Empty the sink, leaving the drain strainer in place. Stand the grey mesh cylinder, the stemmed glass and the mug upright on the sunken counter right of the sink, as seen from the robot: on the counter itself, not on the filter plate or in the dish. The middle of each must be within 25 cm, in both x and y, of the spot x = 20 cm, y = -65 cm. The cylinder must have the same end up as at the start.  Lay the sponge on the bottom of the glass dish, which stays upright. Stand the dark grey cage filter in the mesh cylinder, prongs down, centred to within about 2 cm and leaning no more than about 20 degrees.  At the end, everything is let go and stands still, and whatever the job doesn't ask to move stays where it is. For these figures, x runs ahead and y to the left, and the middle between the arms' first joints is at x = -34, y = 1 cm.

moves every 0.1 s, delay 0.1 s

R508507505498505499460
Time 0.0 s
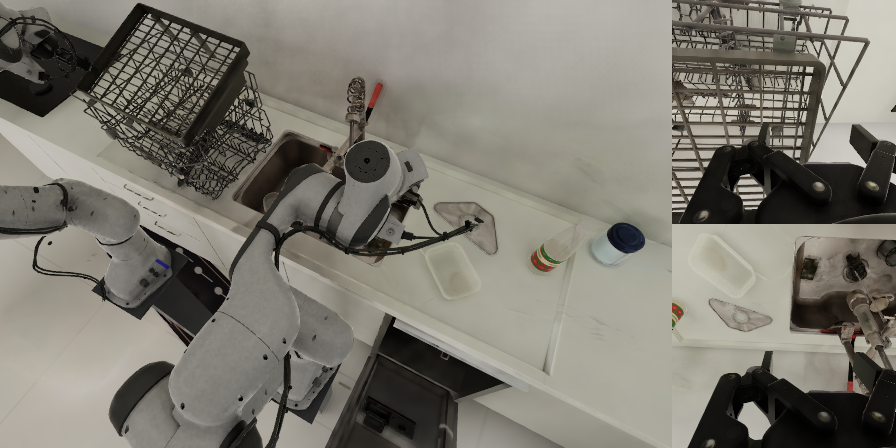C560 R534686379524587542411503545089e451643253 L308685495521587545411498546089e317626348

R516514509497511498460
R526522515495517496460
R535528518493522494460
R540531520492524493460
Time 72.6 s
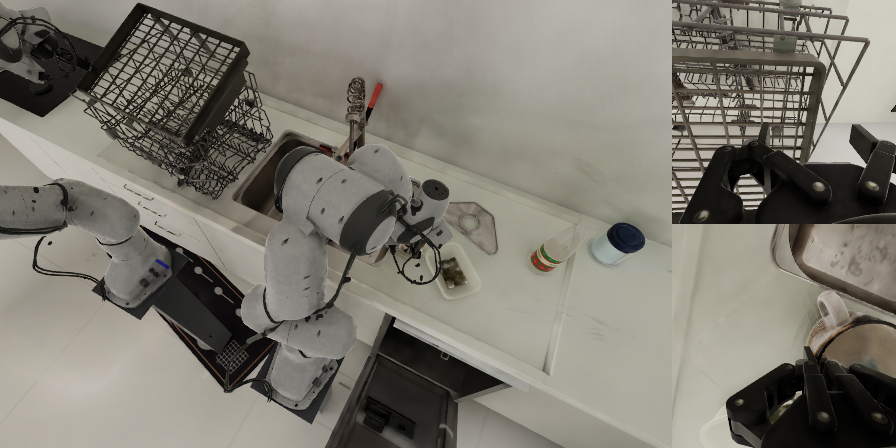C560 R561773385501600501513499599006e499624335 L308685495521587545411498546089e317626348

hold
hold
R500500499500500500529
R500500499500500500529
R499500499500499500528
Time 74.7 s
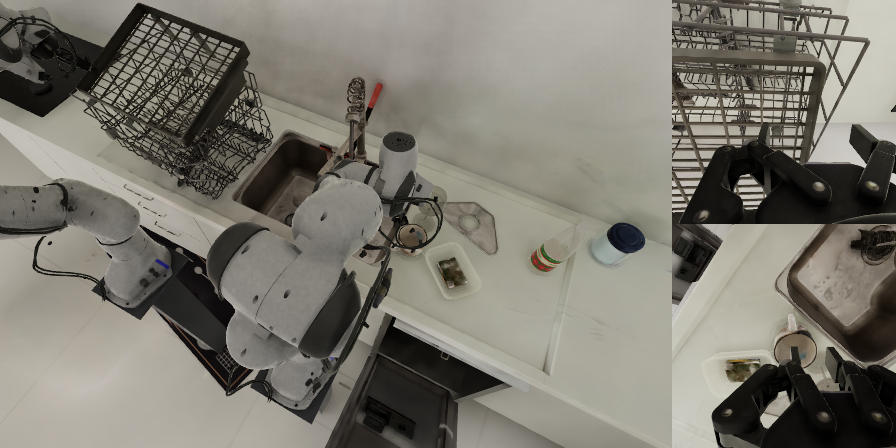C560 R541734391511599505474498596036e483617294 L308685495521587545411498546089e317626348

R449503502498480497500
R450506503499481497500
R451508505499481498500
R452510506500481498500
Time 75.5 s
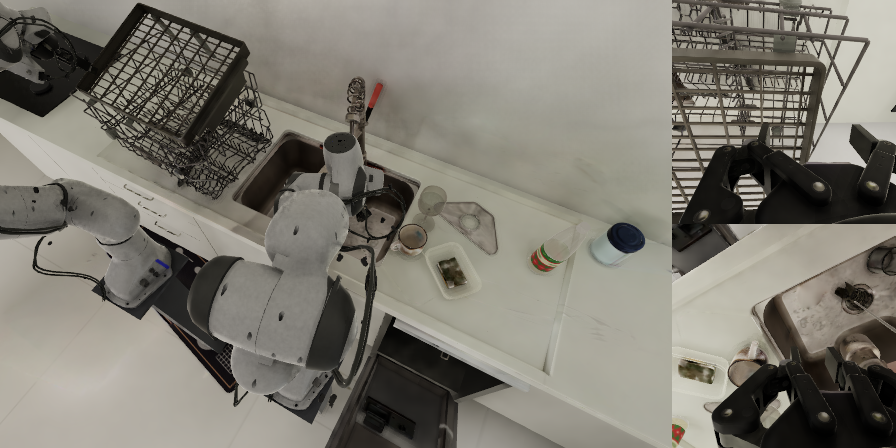C560 R514736396514599509441501581036e480619287 L308685495521587545411498546089e317626348

R455518514498484498500
R457521516497485499500
R458524518496486499500
R459527520494487500500
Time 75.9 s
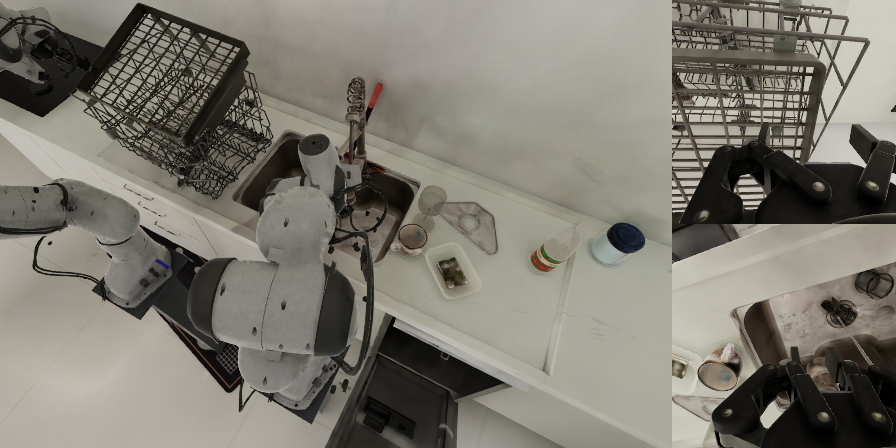C560 R500739400515598512428503569036e481618290 L308685495521587545411498546089e317626348

R460528522493488500500
R461528526493489501500
R461529529492490501500
R462532530491491502500
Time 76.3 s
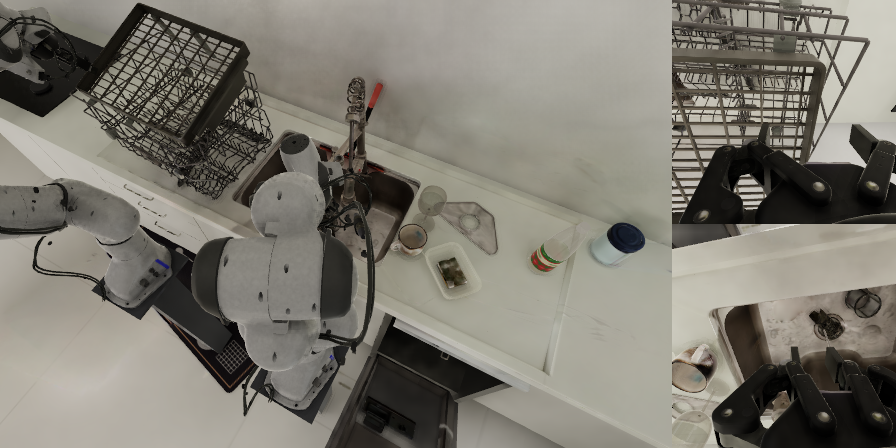C560 R489744405516598510420507559036e481617299 L308685495521587545411498546089e317626348

R462533531491492502500
R463536532490493503500
R464537532489494503500
R466538533489495503500
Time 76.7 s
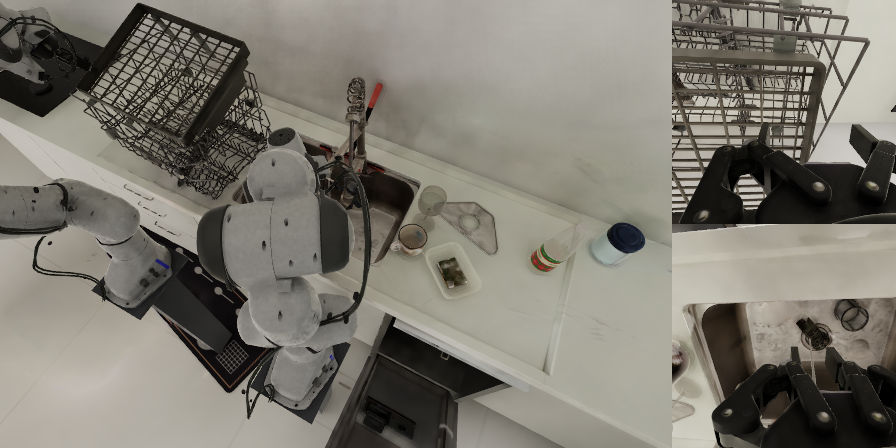C560 R479751412515599505415510551036e479617314 L308685495521587545411498546089e317626348

R467539532488496502500
R468540531487497502500
R468540529487497503500
R469541529487497503500
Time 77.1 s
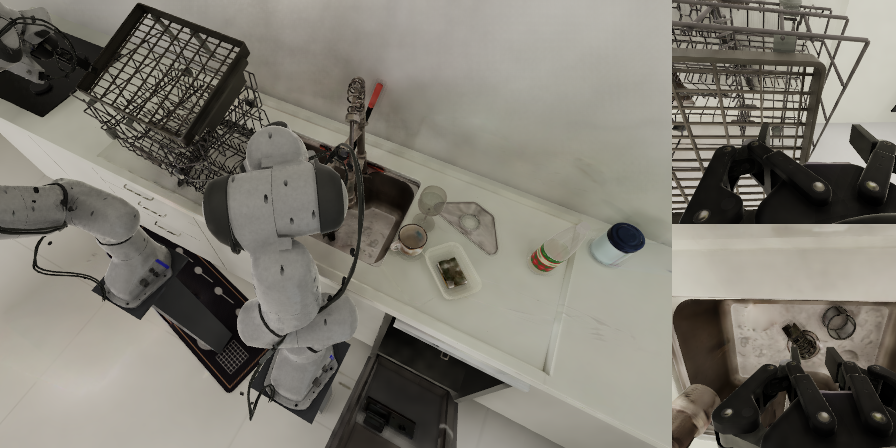C560 R471759420513599499412512546036e477620331 L308685495521587545411498546089e317626348

R470542528487497504500
R471543527488498504500
R472545526488499505500
R473546525489499506500
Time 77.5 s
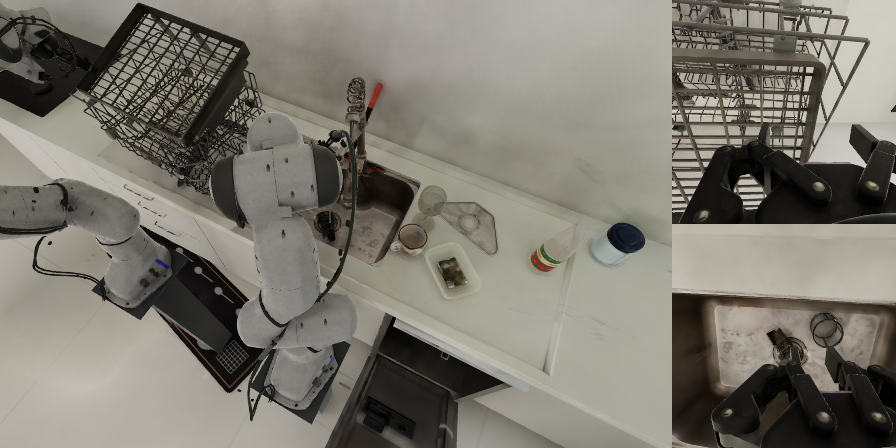C560 R464769428510599491410513542036e475627346 L308685495521587545411498546089e317626348

R475548524490500506500
R477549523491500508500
R480551521491501509500
R483552519492502511500
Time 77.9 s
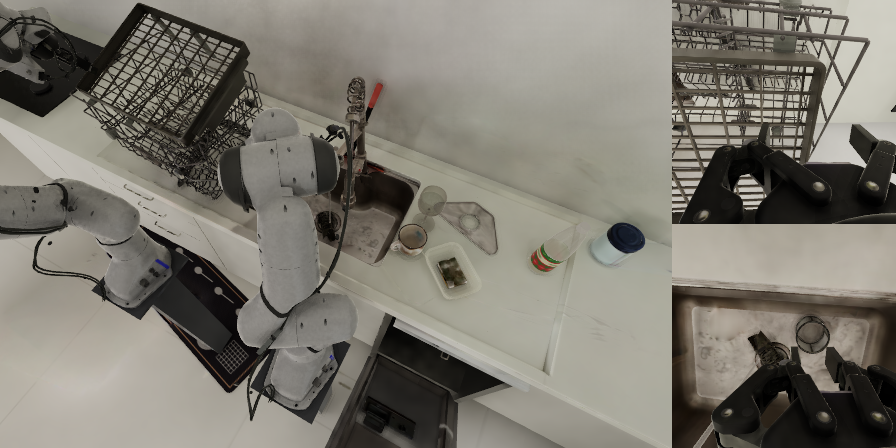C560 R457780435504599485409510540036e474636359 L308685495521587545411498546089e317626348

R486553518493503512500e504545542
R486554517494504512500e506546540
R486555518495504511500
R487543514497503508500
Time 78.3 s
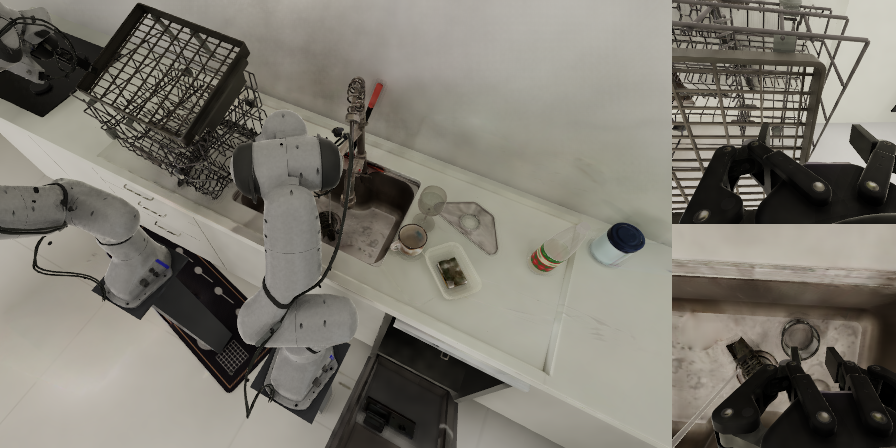C560 R455792440494598481409502541036e476646369 L308685495521587545411498546089e317626348

R487541512497503507500
R488538510498502507500
R488536509498502506500
R490530506498502505500
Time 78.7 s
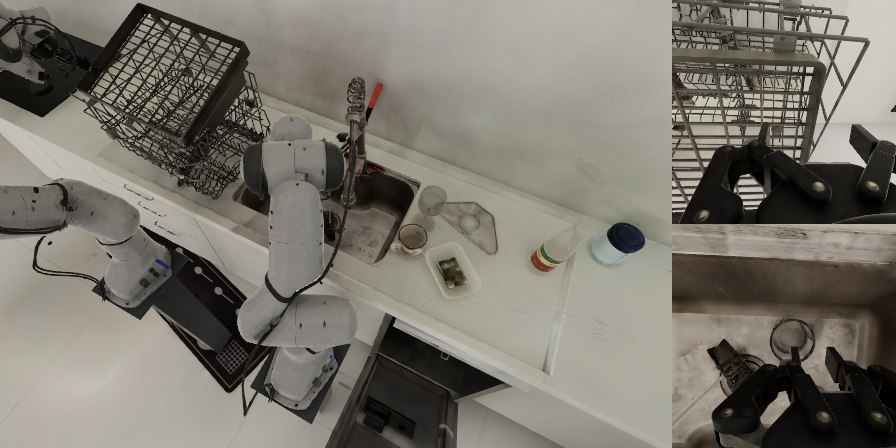C560 R453801444488597479410498543036e478654375 L308685495521587545411498546089e317626348

R491528505498502504500
R491526503498502503500
R491525502
R491524501
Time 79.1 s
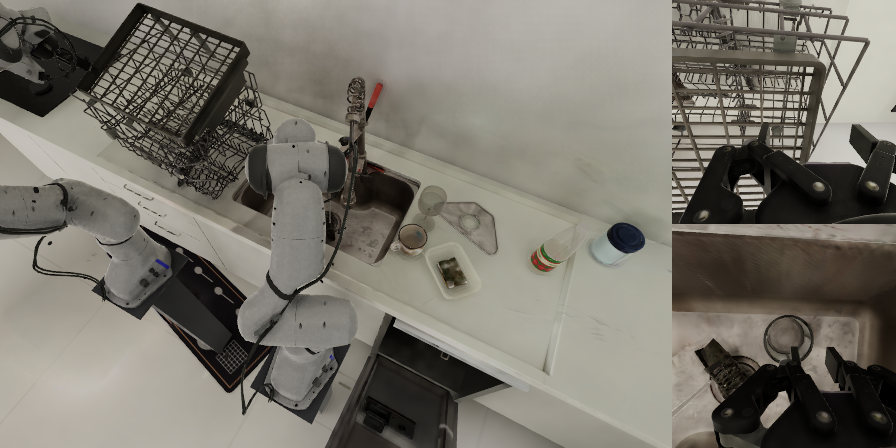C560 R452806445485597479410496543036e479659378 L308685495521587545411498546089e317626348

R491523501
R492522500
R492521500
R493521500
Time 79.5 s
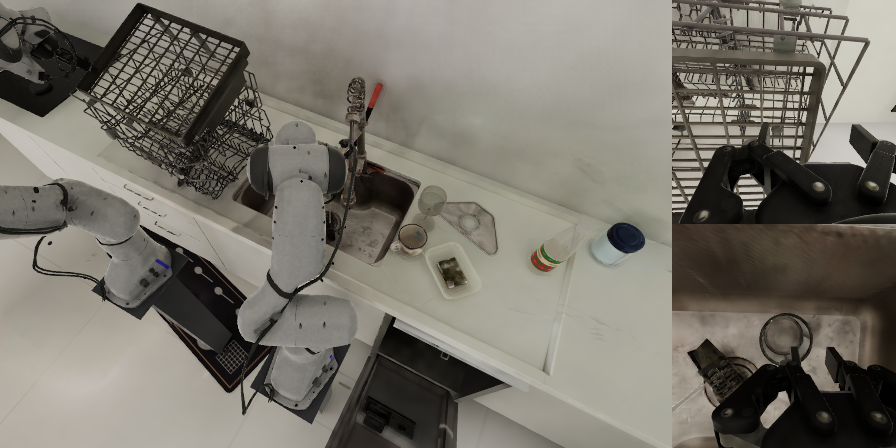C560 R452810446485597479410495544036e479662380 L308685495521587545411498546089e317626348

R493518499
R493516498
R493514498
R494512497
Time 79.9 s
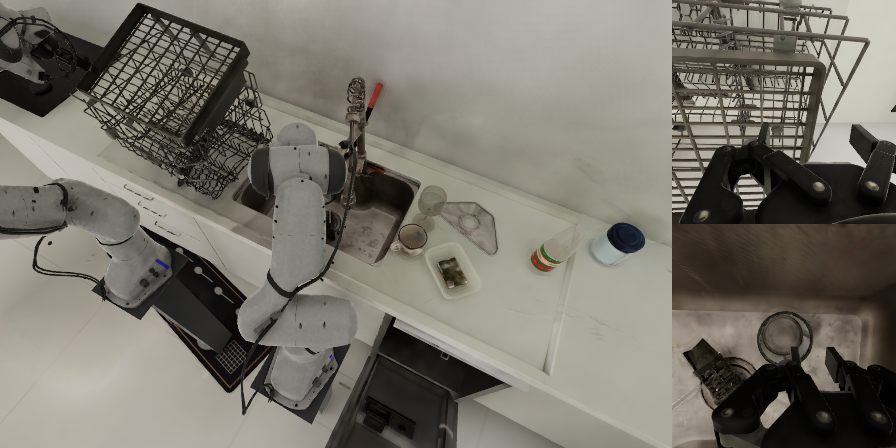C560 R451812447484596479410495544036e479664380 L308685495521587545411498546089e317626348

R494511497
R494511497
R494511497
R496508498
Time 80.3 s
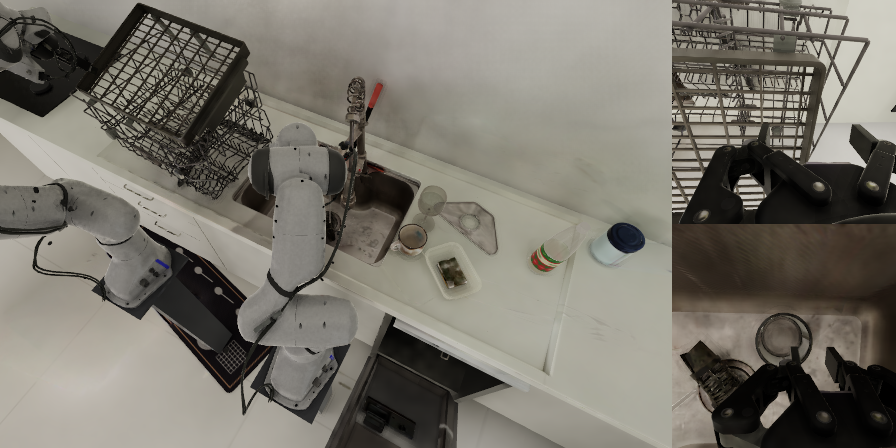C560 R451813447484596478411495544036e479665381 L308685495521587545411498546089e317626348

R498505500
hold
R502499501
R503498500
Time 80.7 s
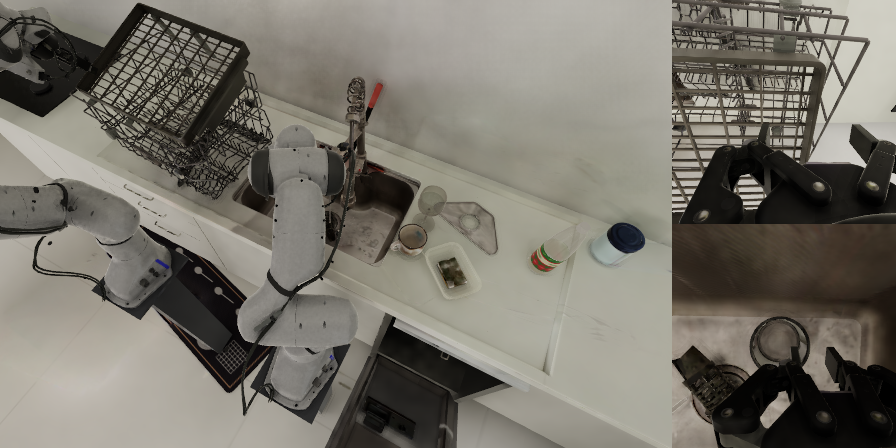C560 R449815446483596478411495545036e478667382 L308685495521587545411498546089e317626348

R503498499
R502498499
R501498499
R500498499
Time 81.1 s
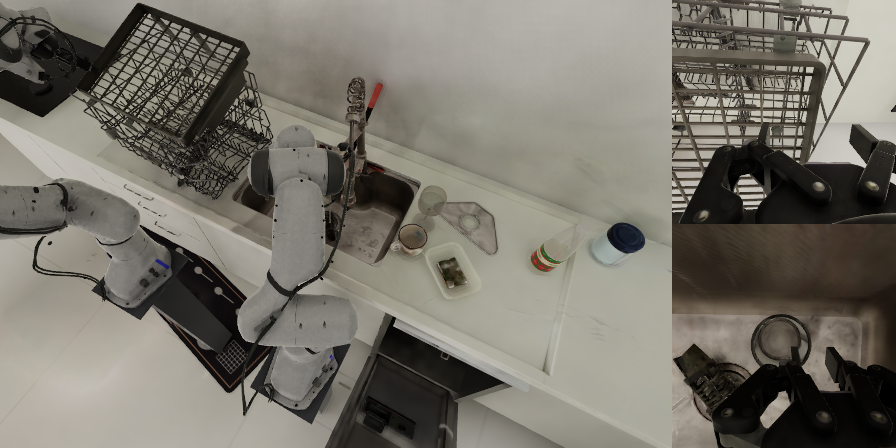C560 R450816446483596478411495545036e478667382 L308685495521587545411498546089e317626348

R500498499
R500498499
R501497499
R501497499
R498510498
R495523496
R493532494
R492539493
R493537496
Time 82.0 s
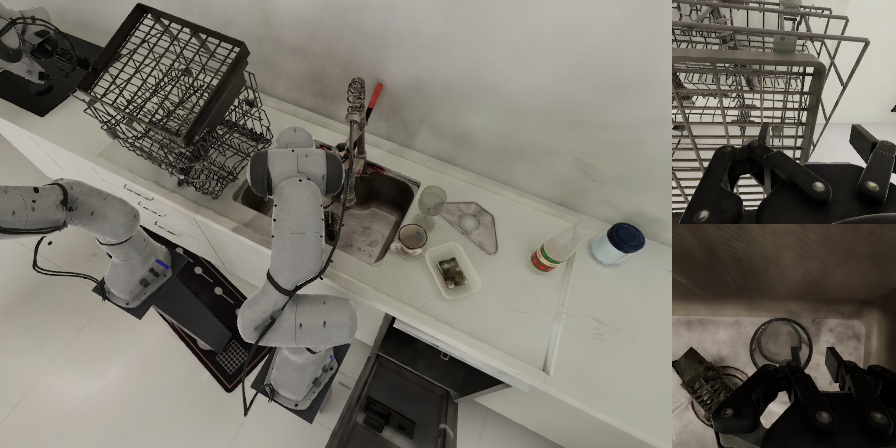C560 R449818445484596478411495544036e477668382 L308685495521587545411498546089e317626348

R494532499
R496522502
R497514504
R498509505
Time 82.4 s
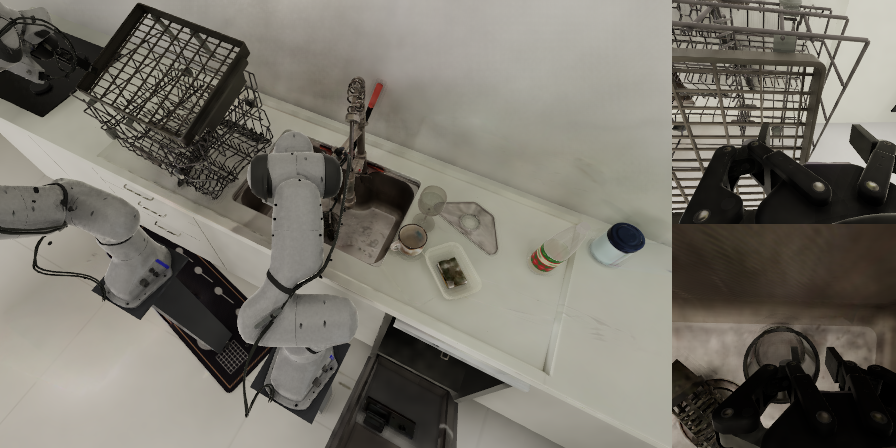C560 R448826443484596477410495544036e476673384 L308685495521587545411498546089e317626348

R498507505
R498507504501500500465
R498507502500500500465
R499506501500500500467
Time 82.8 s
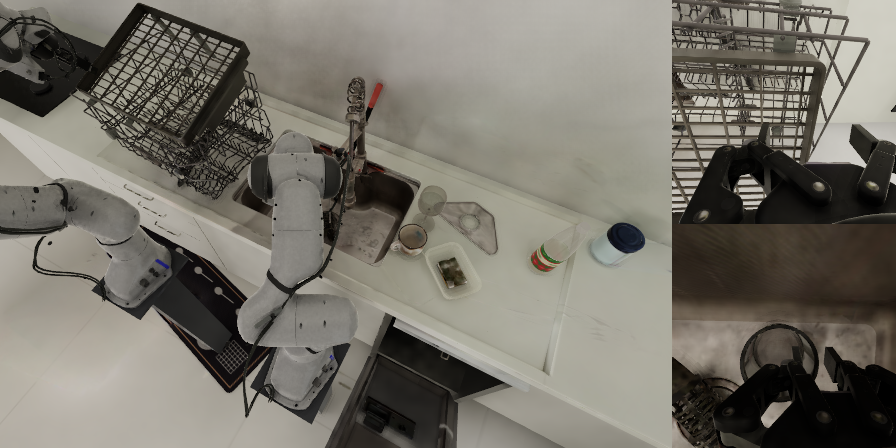C560 R447826444484596478410495544033e476674384 L308685495521587545411498546089e317626348

R499504501500500500477
R500502501500500500486
R500500501500500500493
R500501499500500500493
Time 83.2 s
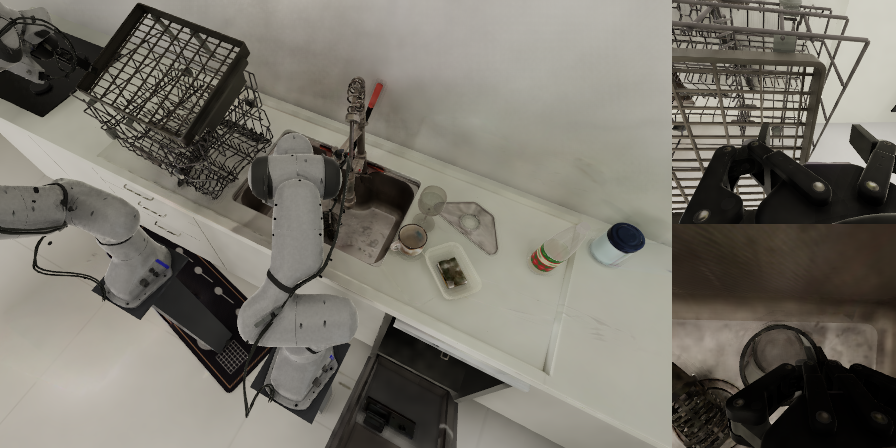C560 R447828444484596478411495544007e476675385 L308685495521587545411498546089e317626348

R500501499500500500493
R500492499
R500484499
R500472499
R500460498
R500462496
R501469491
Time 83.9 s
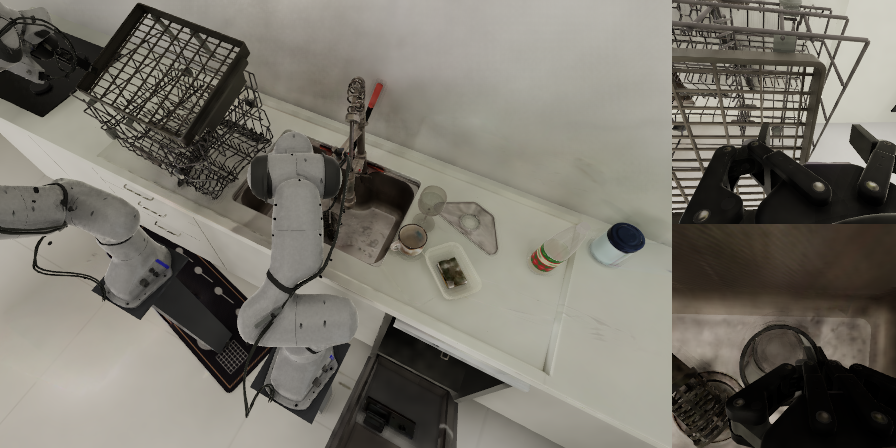C560 R447825447484597480410494544007e476674384 L308685495521587545411498546089e317626348

R501478487
R501485485497501500493
R501488485497501500493
R501488487497501500493
